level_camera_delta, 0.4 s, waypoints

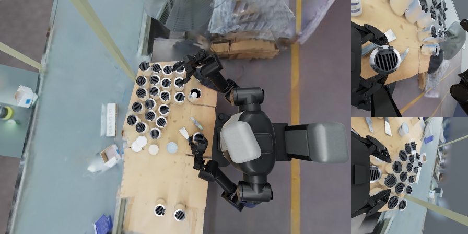R -9 1135 415, -73 60 -33, -41 0 91, 92. L 174 1281 11, 13 71 69, 98 -1 -17, 82. Camera 1425, 0 99 12, 100 0 0

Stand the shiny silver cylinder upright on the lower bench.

L448401394500500501486
